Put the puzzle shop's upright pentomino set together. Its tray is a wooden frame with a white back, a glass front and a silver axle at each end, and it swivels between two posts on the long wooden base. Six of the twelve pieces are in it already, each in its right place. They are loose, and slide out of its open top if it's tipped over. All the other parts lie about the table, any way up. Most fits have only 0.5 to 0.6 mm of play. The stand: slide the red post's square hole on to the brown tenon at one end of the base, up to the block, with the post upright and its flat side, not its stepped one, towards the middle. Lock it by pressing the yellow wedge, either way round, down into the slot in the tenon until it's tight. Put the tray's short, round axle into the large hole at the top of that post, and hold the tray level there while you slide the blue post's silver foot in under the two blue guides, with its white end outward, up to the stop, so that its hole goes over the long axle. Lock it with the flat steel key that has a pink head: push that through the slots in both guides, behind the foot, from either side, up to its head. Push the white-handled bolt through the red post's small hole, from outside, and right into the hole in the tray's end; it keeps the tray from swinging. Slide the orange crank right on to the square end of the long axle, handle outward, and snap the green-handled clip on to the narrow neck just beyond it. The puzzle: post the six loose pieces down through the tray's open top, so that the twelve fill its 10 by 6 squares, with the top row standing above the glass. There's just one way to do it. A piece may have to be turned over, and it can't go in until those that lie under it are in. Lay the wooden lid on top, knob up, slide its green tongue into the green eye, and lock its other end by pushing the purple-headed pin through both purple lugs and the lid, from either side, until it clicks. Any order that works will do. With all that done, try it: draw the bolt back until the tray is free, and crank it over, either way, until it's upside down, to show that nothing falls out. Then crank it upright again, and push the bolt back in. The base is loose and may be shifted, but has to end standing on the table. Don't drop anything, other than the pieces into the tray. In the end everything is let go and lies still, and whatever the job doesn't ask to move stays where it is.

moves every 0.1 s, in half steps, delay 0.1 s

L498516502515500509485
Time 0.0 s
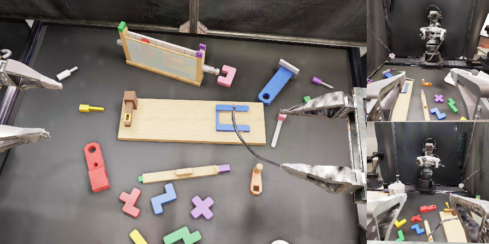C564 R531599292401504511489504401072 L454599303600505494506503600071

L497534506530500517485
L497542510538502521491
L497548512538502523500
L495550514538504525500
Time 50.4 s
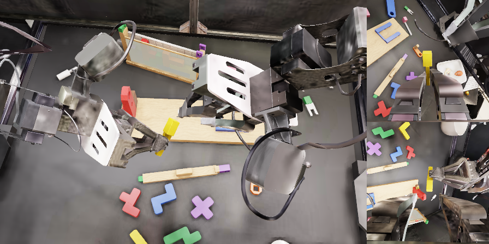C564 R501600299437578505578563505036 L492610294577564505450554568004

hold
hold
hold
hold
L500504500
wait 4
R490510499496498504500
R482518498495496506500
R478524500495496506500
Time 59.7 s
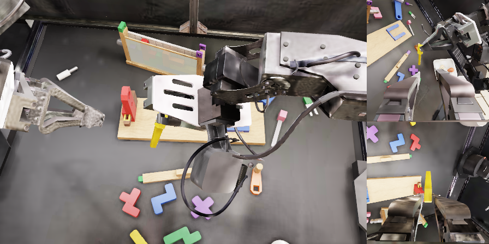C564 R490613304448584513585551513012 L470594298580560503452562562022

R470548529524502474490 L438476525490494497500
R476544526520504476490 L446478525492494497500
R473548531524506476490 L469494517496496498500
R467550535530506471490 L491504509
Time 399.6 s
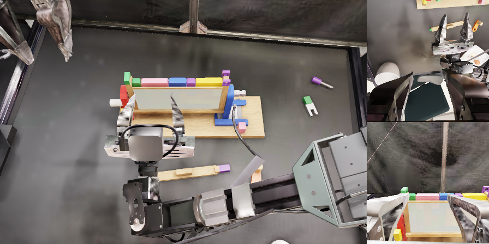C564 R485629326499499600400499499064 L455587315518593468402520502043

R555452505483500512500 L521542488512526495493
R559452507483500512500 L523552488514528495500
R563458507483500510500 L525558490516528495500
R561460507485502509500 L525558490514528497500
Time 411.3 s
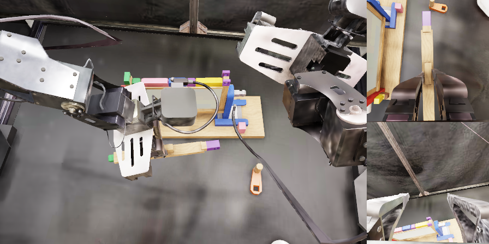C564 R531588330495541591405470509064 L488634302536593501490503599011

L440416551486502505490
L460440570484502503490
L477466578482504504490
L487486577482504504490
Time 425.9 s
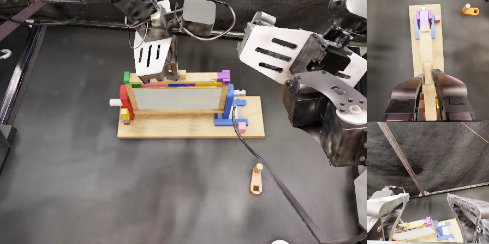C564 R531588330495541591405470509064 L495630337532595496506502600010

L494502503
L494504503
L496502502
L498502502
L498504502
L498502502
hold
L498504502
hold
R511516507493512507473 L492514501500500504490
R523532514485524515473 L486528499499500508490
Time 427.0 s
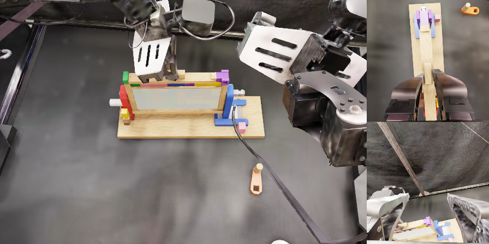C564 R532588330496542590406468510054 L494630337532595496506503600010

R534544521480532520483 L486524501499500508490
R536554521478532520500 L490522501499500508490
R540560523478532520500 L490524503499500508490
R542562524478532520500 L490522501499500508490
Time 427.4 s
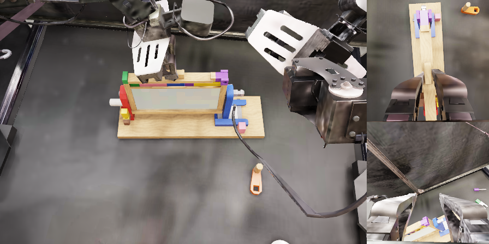C564 R537595334505552585414459530037 L494630337532595496506503600010

R544562524478532522500 L490522501499500508490
R546562524478532522500 L490522501499500508490
R546562522478532522500 L490522501499500508490
R546562522478532522500 L488522503499500508490
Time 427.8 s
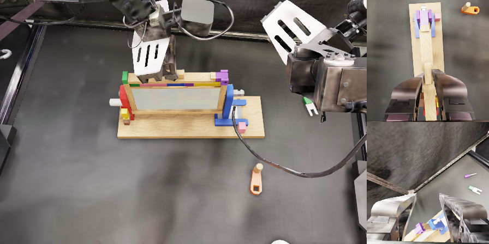C564 R545607339514565575430453554037 L494630337532595496506503600010

R546564524478532522500 L490524501499500508490
R546564524476532522500 L490524501499500508490
R546564522476530522500 L490524503499500508490
R546564522478532522500 L488526501499500508490
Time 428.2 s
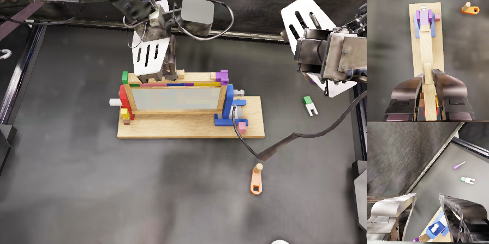C564 R552616343517575564447453570037 L494630337532595496506503600010

R546564522478532524500 L488522503499500508490
R544564522478532524500 L488522503499500508490
R544564522478532524500 L490524501499500508490
R544564520476532524500 L488522503499500508490
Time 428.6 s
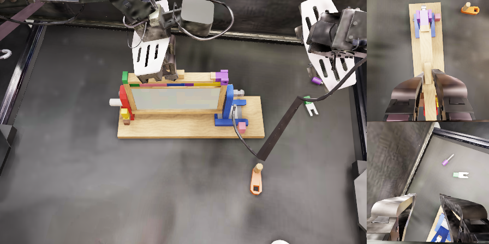C564 R561628348517586548472457586037 L494630337532595496506503600010

R544566518476532522500 L490522501499500508490
R542564520476532522500 L490522501499500508490
R542568518476530522500 L490522501499500506490
R542568520476532524500 L490522501499500508490
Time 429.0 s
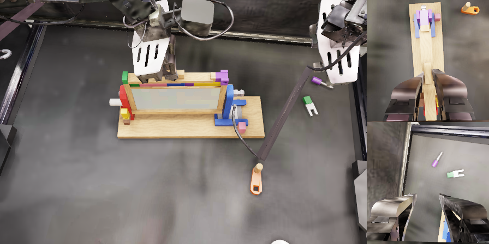C564 R568637352513593536493465593037 L494630337532595496506503600010

R542568518476532524500 L490522501499500506490
R540564519476532524500 L488522503499500508490
R536562517476532524500 L490524503499500508490
R536560517476534524500 L490522501499500506490
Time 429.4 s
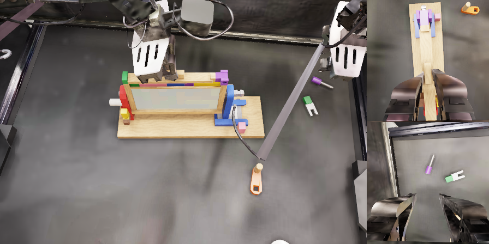C564 R575647357504597522515478596037 L494630337532595496506503600010

R533556515476534524500 L490522503499500508490
R531550513476532524500 L490522501499500508490
R517532507483522518500 L490522503499500508490
R505528506491514511500 L490524501499500508490
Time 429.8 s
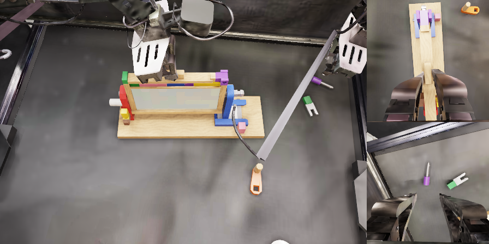C564 R582656359495599509535494593037 L494630337532595496506503600010

R495528506497506506500 L490522501499500508490
R495530506497504506500 L490522503499500508490
R496528502496504504500 L490522503499500508490
R498526500494504505500 L490524501499500508490
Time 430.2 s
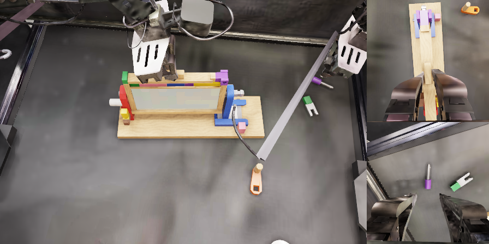C564 R583661361491599507540497592037 L494630337532595496506503600010

R498524498496504504500 L490522503499500508490
R500522496496504502500 L490524503499500508490
R500522496496504502500 L490524503499500508490
R499522494494504503500 L490522501499500506490
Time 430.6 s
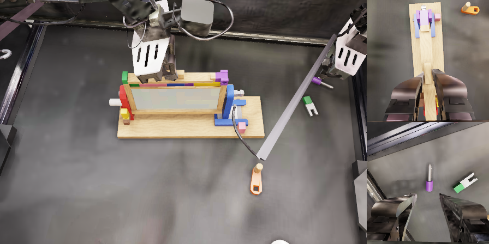C564 R582664362490599506541498591037 L494630337532595496506503600010

R500514496 L490522501499500508490
R499510494 L490522501499500508490
R497506494 L490522501499500508490
R498504496 L490522501499500508490
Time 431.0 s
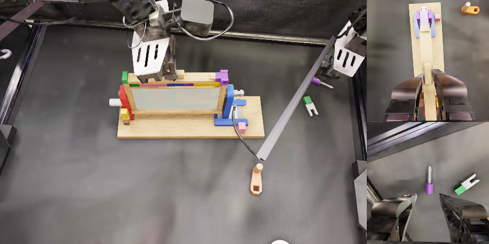C564 R583666362490599505542500591037 L494630337532595496506503600010

R498504496 L490522503499500506490
R497504494 L490522501499500508490
R498502496 L490522503499500508490
R500502496 L490522503499500506490
L490522501499500508490
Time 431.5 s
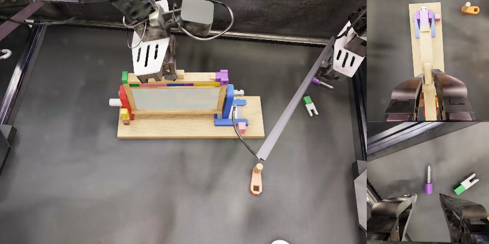C564 R582666362489599504542501591037 L494630337532595496506503600010

L490522501499500508490
L490522501499500508490
L490522501499500508490
L490524503499500508490
L490522501499500508490
L490522503499500508490
L490522501499500508490
L492524501499500508490
L490526503499500508490
L490522501499500508490
R498514500 L490522501499500508490
R496522502 L490522501499500508490
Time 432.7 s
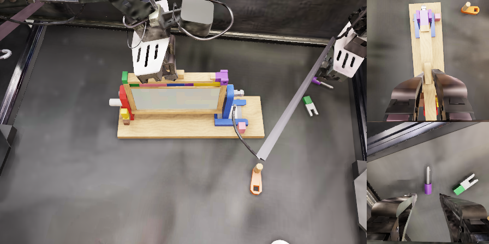C564 R582666361489599504542501591037 L494630337532595496506503600010

R498528500 L490522501499500508490
R498518500 L490522503499500508490
R498514500 L490524501499500508490
R498516500 L490522501499500508490
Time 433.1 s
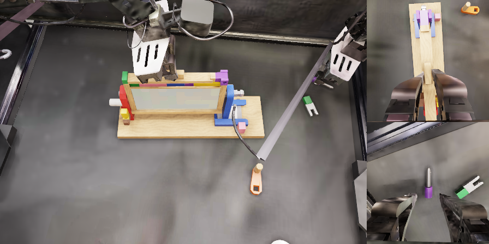C564 R582670362489599504543501590037 L494630337532595496506503600010

R496518500 L492522501499500506490
R498520500 L490522501499500508490
R496518498 L490522501499500508490
R496514498 L490522501499500508490
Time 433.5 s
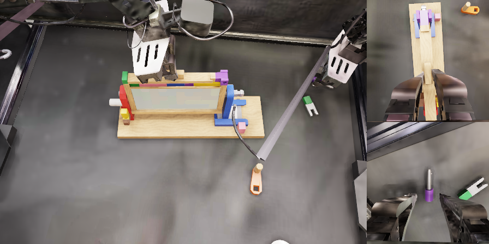C564 R582673362489599504543501590037 L494630337532595496506503600010

R496508498 L490522503499500508490
R496504498 L490522501499500508490
L490522501499500506490
L490522501499500508490
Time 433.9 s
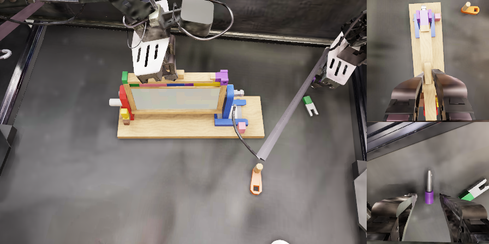C564 R582674362489599504543501590037 L494630337532595496506503600010

R496500498 L490524501499500508490
R496500498 L490522503499500508490
L490522503499500506490
L490522501499500508490
L492522501499500506490
L490522503499500508490
L490524503499500508490
L490524501499500508490
L490522501499500508490
L490524501499500508490
L490522503499500508490
R500500500502500502464 L490522503499500508490
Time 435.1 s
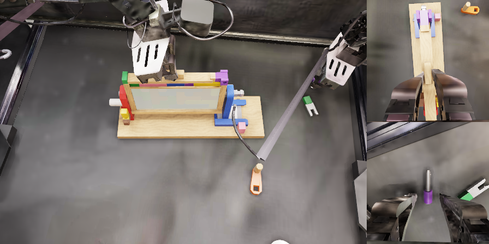C564 R582674361489599504542501591037 L494630337532595496506503600010

R502500502502500500464 L490522503499500508490
R500498502502500500477 L490522503499500508490
R502498502500500500488 L490524501499500508490
R500498502500500500488 L490522503499500508490
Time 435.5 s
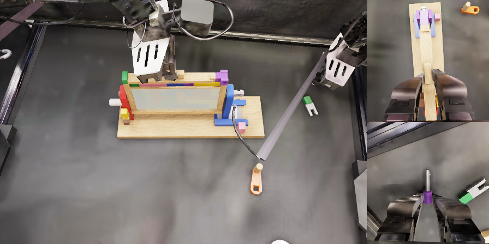C564 R582674361489599504542501591013 L494630337532595496506503600010

R500498502500502500488 L490522503499500508490
L490524501499500508490
L490522501499500508490
R500498504 L490522501499500508490
L490522503499500508490
R500498504 L490522501499500508490
L490522501499500508490
R500474502 L490522501499500508490
R500448502 L490522501499500508490
R498428504 L490522501499500508490
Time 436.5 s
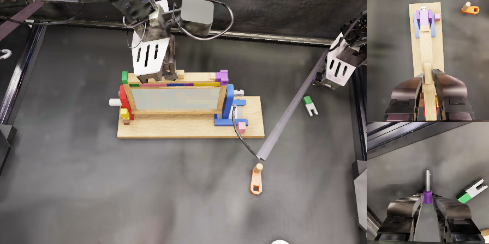C564 R582673361489599503543502590013 L494630337532595496506503600010

R499422506 L490522503499500508490
R498448504 L490522503499500508490
R500474502 L490522501499500506490
R498490504 L492522501499500506490
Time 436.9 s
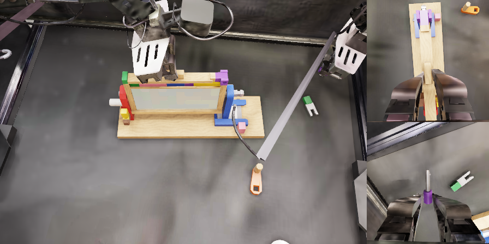C564 R582663361489599503543502590013 L494630337532595496506503600010

R498492504 L490524501499500508490
R498494504 L490524503499500508490
R498494504 L490522501499500508490
R498496502 L490522501499500508490
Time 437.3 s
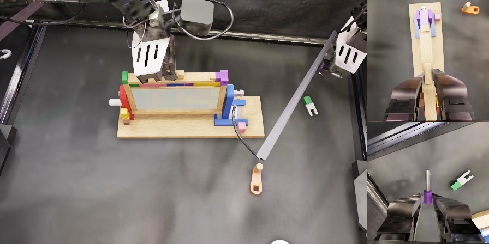C564 R582662361489599504543501590013 L494630337532595496506503600010

L492522503499500506490
L490522501499500508490
L490524501499500508490
L490522501499500508490
R485494491508484503490 L490522501499500508490
R470488481515468507490 L490524501499500508490
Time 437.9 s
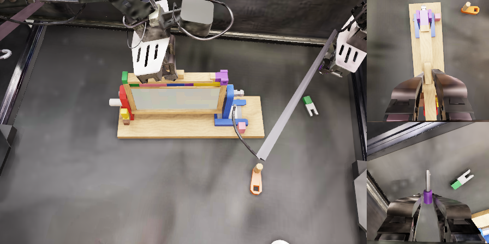C564 R582661362489599505542500591013 L494630337532595496506503600010

R457484468519458510490 L490522501499500508490
R452486460517458511490 L492524501499500508490
R450488454517458509490 L490522501499500508490
R448486454517458509490 L490522501499500506490
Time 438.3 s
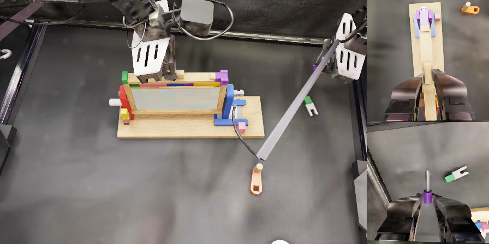C564 R574657357480597514517489598013 L494630337532595496506503600010

R446484453517456509490 L490522503499500506490
R446484453517456509490 L490524501499500508490
R445486451517458509490 L490524501499500508490
R446486453517458509490 L490524501499500508490
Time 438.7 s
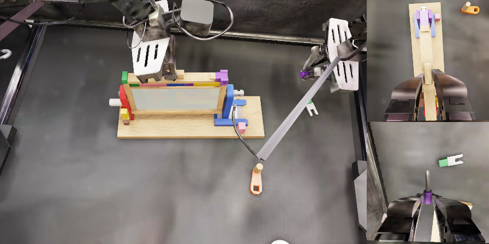C564 R564652350471594519491478597013 L494630337532595496506503600010

R445486451517456509490 L490522503499500506490
R445488451517456509490 L490522501499500508490
R445488451515458509490 L490524503499500508490
R445488451515458509490 L492524501499500508490
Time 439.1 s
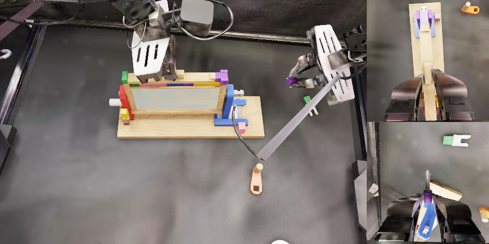C564 R555649344461590521470467590013 L494630337532595496506503600010

R446486453517458509490 L490522501499500508490
R446486453517458509490 L492522501499500506490
R445488451517458509490 L492524501499500508490
R446486453517458509490 L490522501499500508490
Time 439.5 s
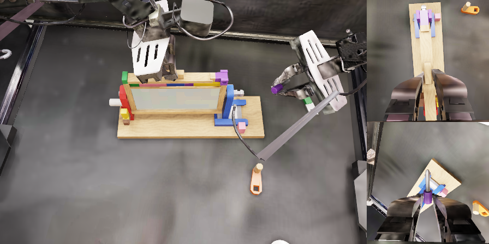C564 R544644336449584519449453572013 L494630337532595496506503600010

R448486454517458509490 L490522503499500506490
R446486455517458509490 L490524503499500508490
R446484455517458509490 L490524501499500508490
R444482457519458508490 L492522501499500506490
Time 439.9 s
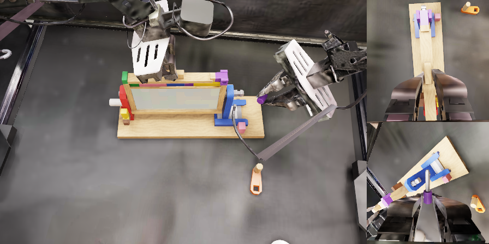C564 R535640328441580513435444551013 L494630337532595496506503600010

R442478459519458510490 L492524501499500508490
R445480465517460509490 L490524501499500508490
R460488477510472505490 L492522501499500506490
R466494479508476505490 L492522501499500506490
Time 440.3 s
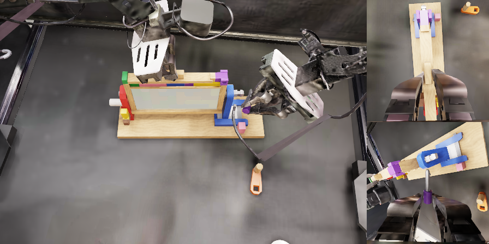C564 R527636322435576507429436530013 L494630337532595496506503600010

R470496481510478505490 L490524501499500508490
R472496480508478505490 L490524503499500508490
R475496484506480503490 L490522503499500508490
R477498494506484503490 L490524501499500508490
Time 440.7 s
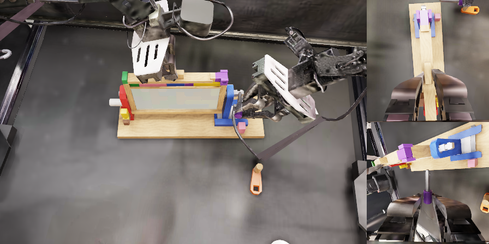C564 R523634319432573503428432517013 L494630337532595496506503600010

R480500504506486501490 L490522501499500508490
R481500508506486501490 L492522501499500506490
R483500512504486502490 L490522503499500506490
R483500514504488502490 L490524503499500508490
